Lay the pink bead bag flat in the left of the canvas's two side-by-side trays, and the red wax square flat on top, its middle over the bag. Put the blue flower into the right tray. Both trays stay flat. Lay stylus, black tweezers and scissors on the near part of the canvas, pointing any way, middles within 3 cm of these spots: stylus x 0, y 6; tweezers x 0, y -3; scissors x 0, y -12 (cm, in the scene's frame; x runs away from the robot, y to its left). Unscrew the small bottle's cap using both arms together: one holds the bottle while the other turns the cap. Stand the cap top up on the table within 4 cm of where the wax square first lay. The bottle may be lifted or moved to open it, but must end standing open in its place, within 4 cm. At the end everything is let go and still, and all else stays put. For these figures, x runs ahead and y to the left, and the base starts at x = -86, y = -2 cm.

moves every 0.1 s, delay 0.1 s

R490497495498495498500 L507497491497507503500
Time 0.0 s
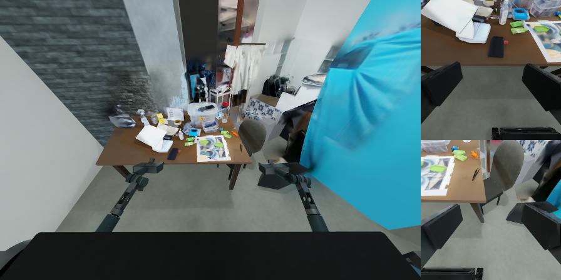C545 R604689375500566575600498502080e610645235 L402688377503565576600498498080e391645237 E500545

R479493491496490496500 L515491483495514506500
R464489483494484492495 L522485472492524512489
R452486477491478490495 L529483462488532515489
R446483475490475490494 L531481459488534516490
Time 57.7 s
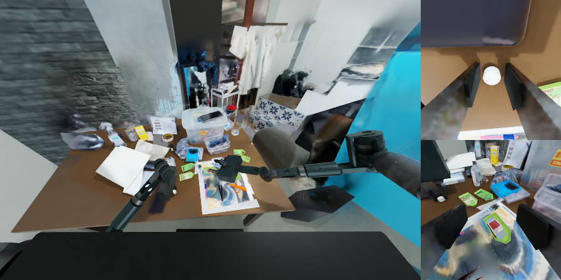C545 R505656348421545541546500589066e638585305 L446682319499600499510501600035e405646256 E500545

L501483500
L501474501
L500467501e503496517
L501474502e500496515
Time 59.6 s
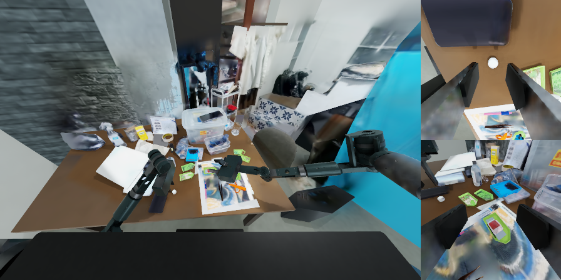C545 R504656348421545541546500589066e637585306 L446667318498600499509501600035e407644263 E500545

done
